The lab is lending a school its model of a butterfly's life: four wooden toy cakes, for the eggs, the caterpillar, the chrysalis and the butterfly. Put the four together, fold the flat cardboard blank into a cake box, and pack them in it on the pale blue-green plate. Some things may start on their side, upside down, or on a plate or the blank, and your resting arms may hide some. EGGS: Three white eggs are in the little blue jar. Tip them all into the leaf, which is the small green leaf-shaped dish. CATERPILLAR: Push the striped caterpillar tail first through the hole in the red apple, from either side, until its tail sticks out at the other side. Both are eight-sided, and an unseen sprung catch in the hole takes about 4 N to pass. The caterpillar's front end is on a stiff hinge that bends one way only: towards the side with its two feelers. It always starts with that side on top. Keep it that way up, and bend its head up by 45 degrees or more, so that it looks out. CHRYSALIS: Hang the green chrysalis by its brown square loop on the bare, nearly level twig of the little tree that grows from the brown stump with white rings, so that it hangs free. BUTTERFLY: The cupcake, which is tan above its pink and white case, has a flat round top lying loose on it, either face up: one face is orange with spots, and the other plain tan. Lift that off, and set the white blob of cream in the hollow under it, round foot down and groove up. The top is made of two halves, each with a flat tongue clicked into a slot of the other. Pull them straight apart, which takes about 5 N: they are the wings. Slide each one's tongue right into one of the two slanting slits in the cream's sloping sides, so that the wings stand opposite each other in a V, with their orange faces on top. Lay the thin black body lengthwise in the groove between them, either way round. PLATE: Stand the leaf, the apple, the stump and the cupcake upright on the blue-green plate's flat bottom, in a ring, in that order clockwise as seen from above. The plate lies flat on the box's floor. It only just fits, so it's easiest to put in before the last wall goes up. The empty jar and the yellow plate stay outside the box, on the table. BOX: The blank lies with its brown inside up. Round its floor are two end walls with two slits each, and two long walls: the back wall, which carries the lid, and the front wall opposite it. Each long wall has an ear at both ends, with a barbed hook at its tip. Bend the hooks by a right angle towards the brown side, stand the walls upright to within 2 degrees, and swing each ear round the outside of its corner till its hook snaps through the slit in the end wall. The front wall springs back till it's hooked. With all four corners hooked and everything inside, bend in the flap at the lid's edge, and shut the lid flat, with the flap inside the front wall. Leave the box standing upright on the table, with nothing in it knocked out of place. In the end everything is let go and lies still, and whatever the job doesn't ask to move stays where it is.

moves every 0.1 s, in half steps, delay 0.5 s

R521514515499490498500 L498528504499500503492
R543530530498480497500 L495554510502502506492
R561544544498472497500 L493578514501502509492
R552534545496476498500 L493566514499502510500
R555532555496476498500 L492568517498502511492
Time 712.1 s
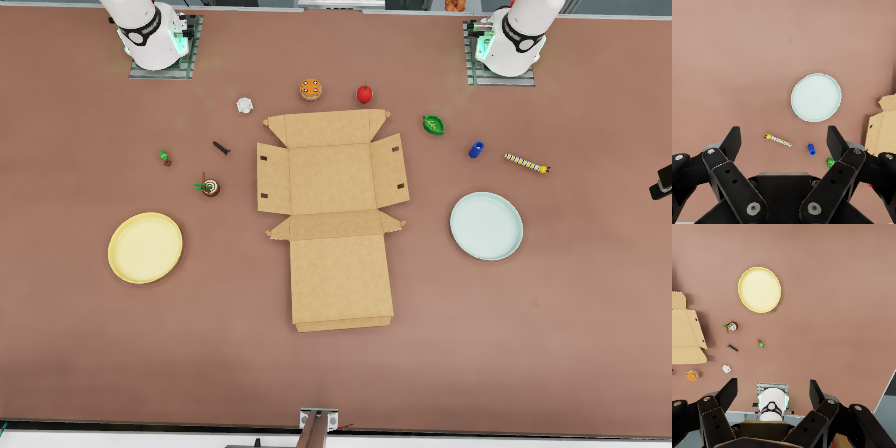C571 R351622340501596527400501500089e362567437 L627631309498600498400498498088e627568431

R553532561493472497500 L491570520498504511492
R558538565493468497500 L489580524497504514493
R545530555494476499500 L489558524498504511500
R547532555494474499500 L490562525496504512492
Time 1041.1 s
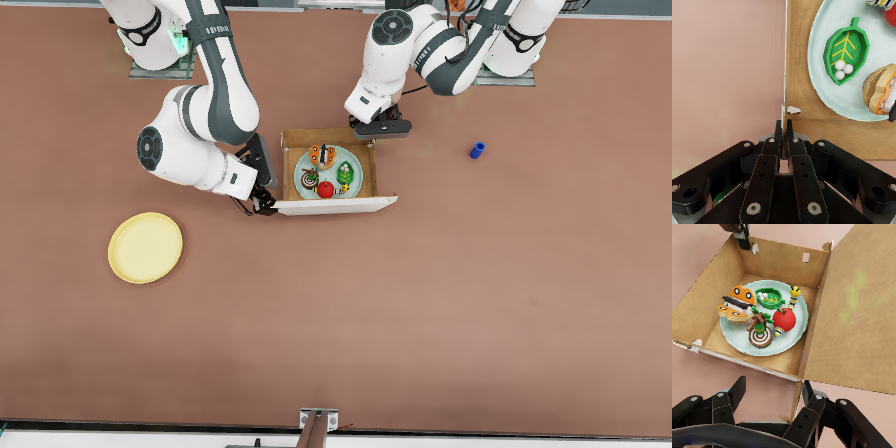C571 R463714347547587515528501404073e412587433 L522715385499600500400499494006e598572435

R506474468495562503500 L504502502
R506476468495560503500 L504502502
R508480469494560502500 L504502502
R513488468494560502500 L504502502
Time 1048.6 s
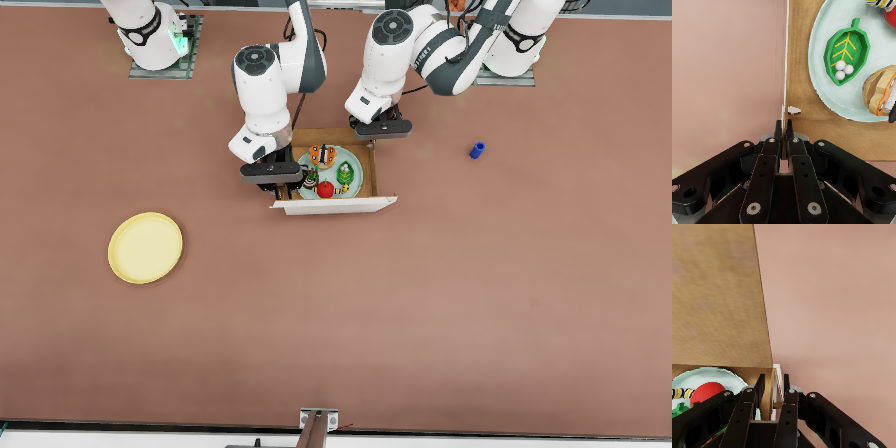C571 R466716344502594467400501496027e434600465 L522715385500600500400500493006e598572435

hold
R494500499
R491498501
R491498501500500500479
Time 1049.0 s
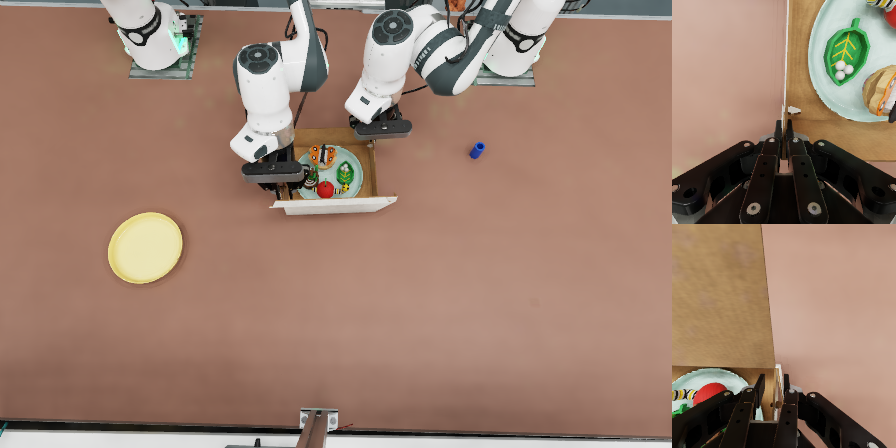C571 R467714344501594466400500497027e435601466 L522715385500600500400500493006e598572435

R491500501500500500479
R492500503502500499479e492488495
R497502507501500497493e492486495
R497502507
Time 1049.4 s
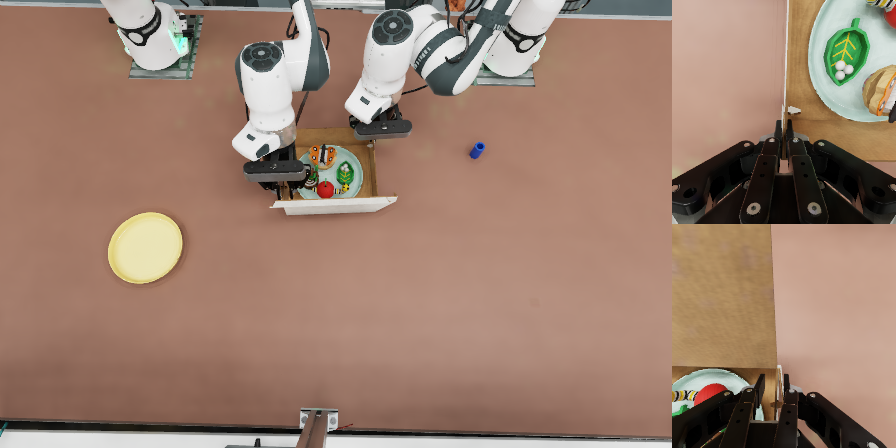C571 R467714343500594466400499497027e435602467 L522715385500600500400500493006e598572435

R497502507
R497502507
R497502507
R497502507
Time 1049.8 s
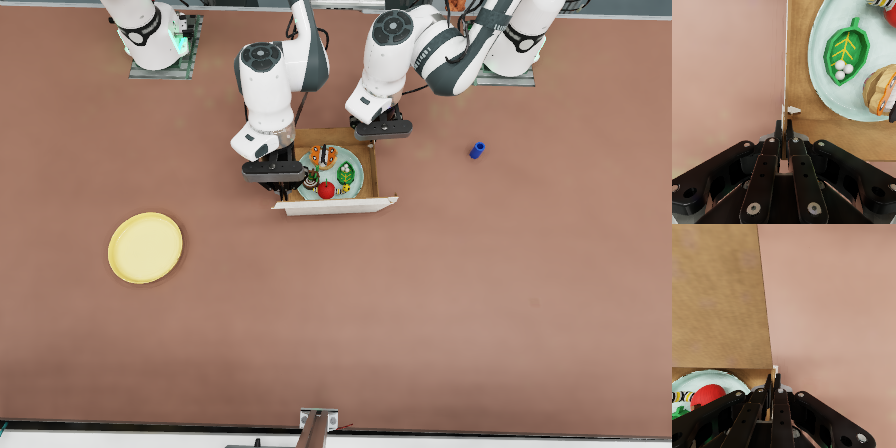C571 R466714343500594466400499497007e435602467 L523715385500600500400500494006e598572435

R497502507
R497502507
R497502507504500500490
R498502504
hold
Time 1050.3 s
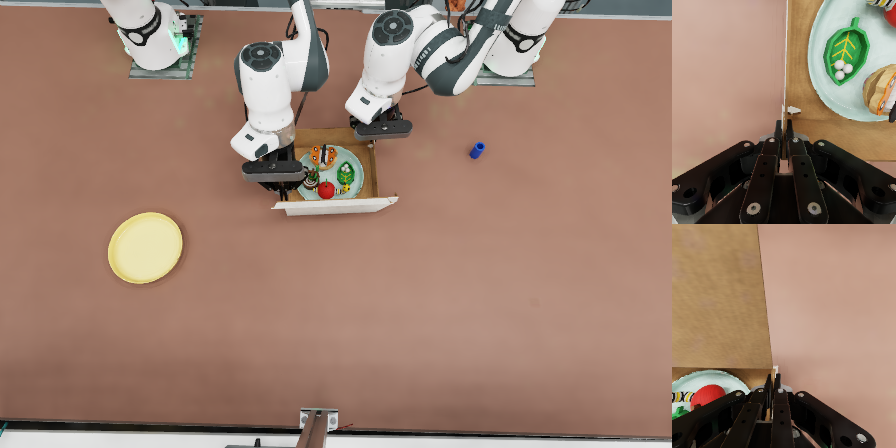C571 R466714343500594465400499497007e435602467 L523715385500600500400500494006e598572435

hold
hold
hold
hold
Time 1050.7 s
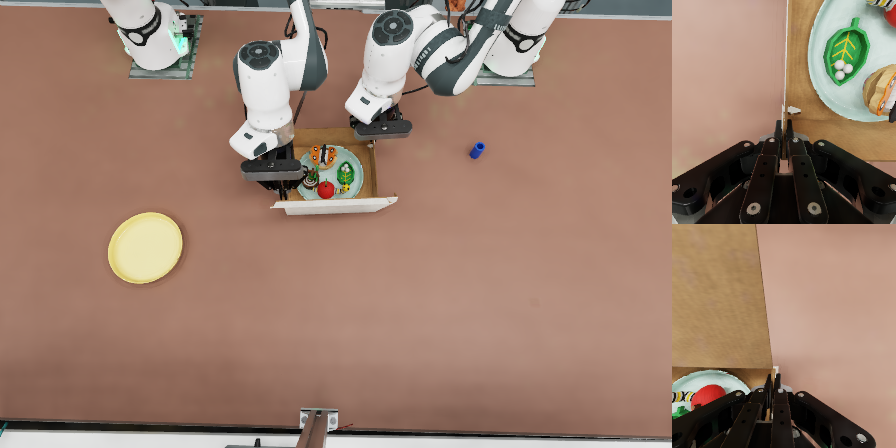C571 R466714343501594465400500497006e434601467 L523715385500600500400500494006e598572435

hold
hold
hold
hold
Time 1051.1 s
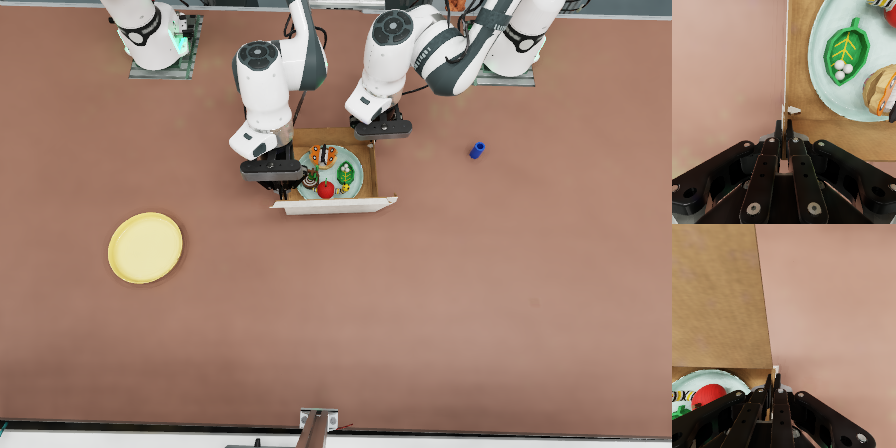C571 R466714343501594466400500497006e434600466 L523715385500600500400500494006e598572435

hold
hold
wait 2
L501500502500500500514
L501500502500500500513
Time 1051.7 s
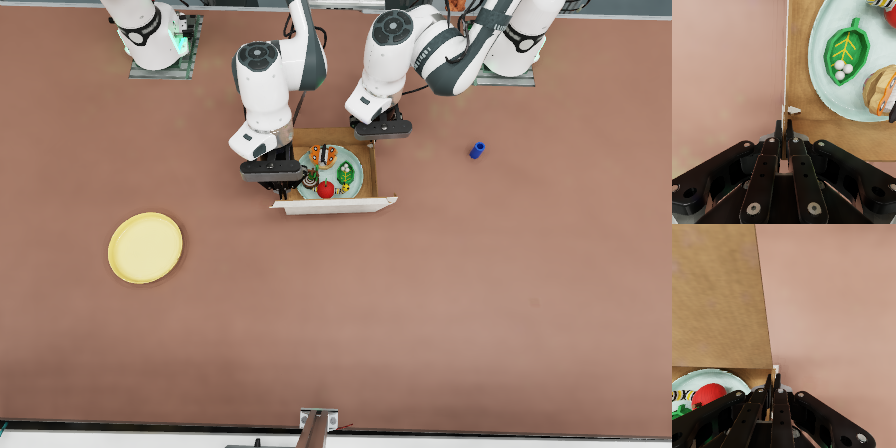C571 R466714344501594466400500497006e434600466 L523715385500600500400500494006e598572435

L501500502500500500513
L494498499
L487492494
L486490493
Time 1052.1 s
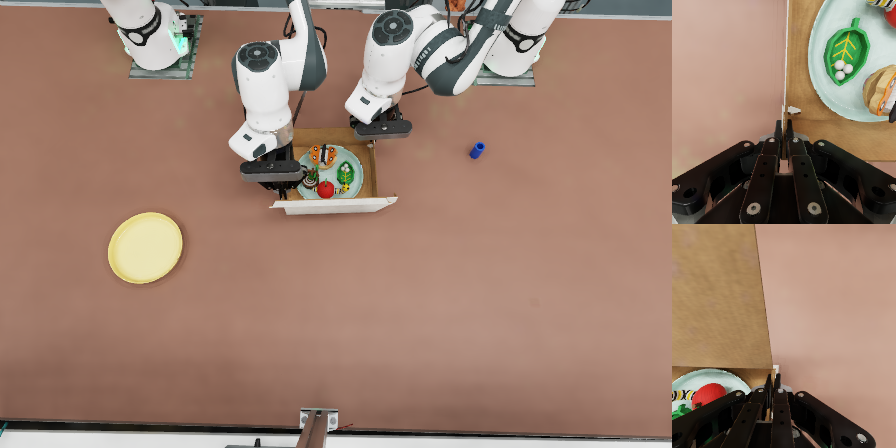C571 R466714344501594466400500497006e434600466 L523715385500600500400500494006e598572435

L486490493
L486490493
L487492494
L491494497
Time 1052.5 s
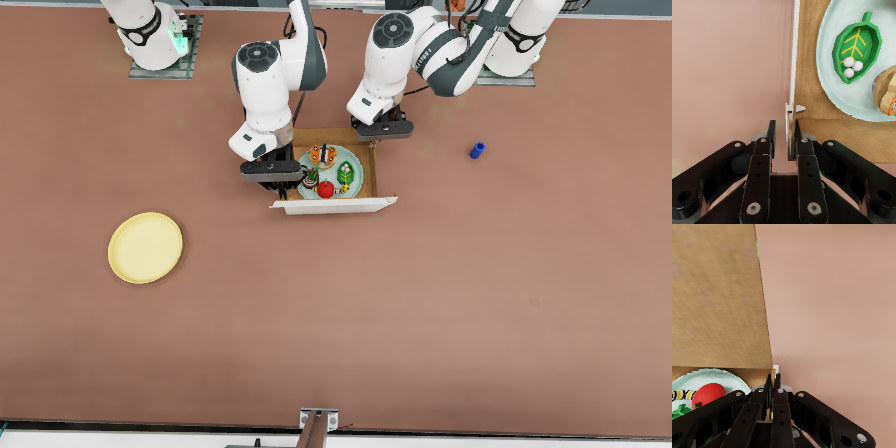C571 R466714344501594467400500497006e434600466 L524716386501600501400501494020e598572435

L494496499
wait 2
L501474502
L501448502
L503422486497506499507
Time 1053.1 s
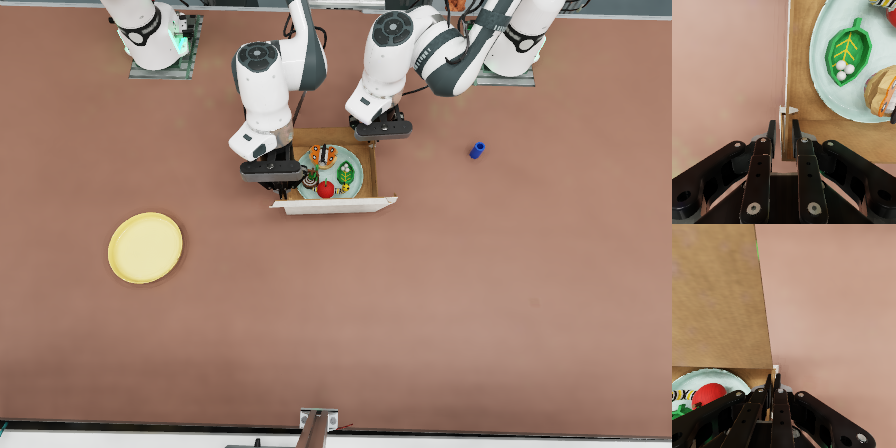C571 R466714344501594467400500497006e434600466 L523715385500600501400500494020e598572435

L510402475496514500507
L512408452491524504519
L514422434489534505512
L517452449492526503511
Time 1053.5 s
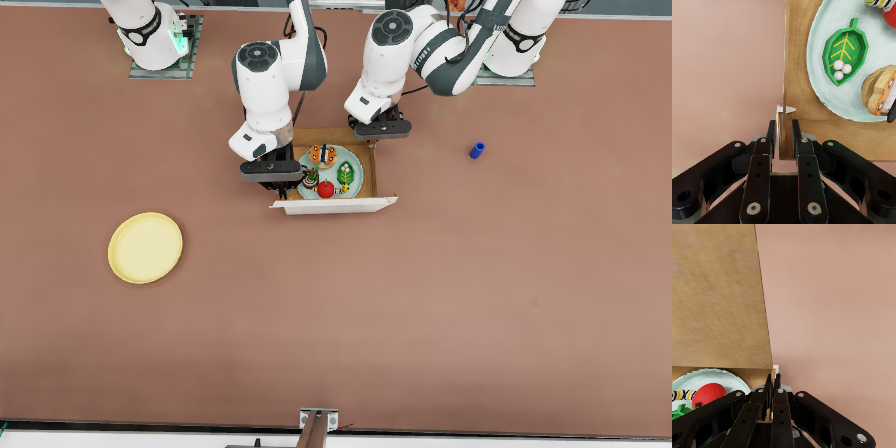C571 R466714344501594467400500497006e434600466 L522714385499600500400499494020e599572436

L517474441492530503512
L513486432489534502511
L509492418485540503521
L507498407482542505513
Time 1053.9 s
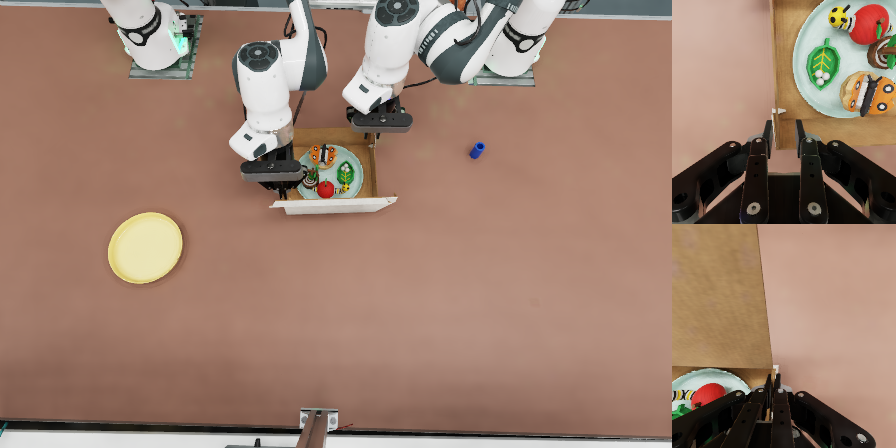C571 R466714344500594466400499497006e434600466 L521701378496600495400496505038e602569439

L502512404482544505518
L498524401482544505509
L497540402482544505512
L495552403482542502500
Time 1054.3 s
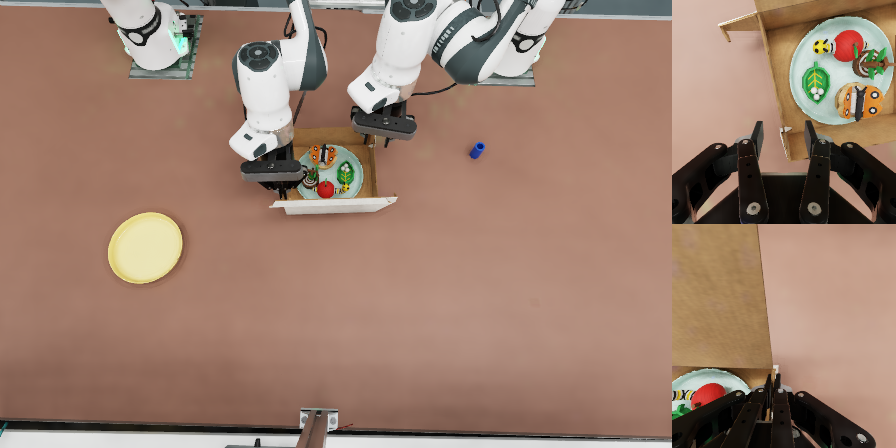C571 R466714344500594466400499497006e434600466 L523697369493599490403495522049e605568439

L496548427487530501500
L494552432488526500500
L492554436488526500500
L495542451491520501500
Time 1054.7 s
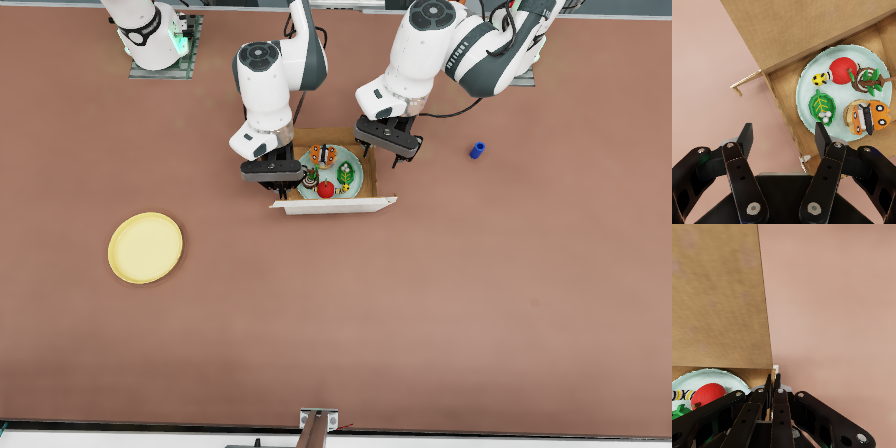C571 R466714344500594466400499497006e434600466 L524697353485597480412496547069e604570435

L497532466496512500500
L497538481499506498500
L497548488
L496560491
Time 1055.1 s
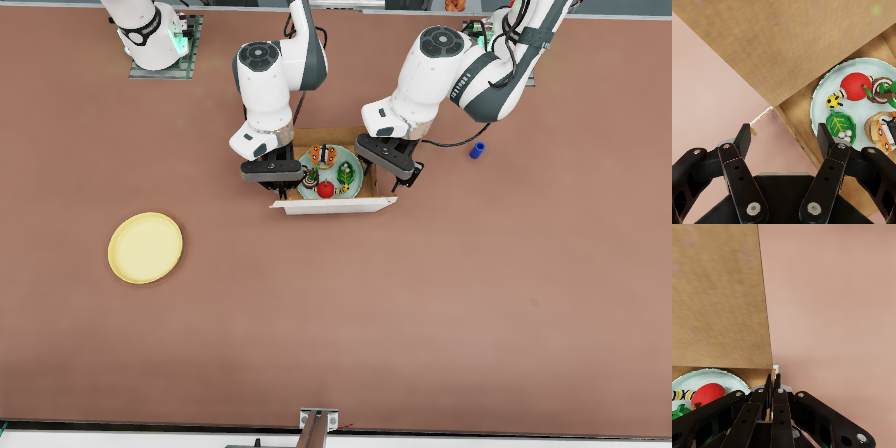C571 R466714344500594466400499497006e434600466 L523704344481595476419499559071e602574428

L498568489
L495560489
L492542495
L492524503
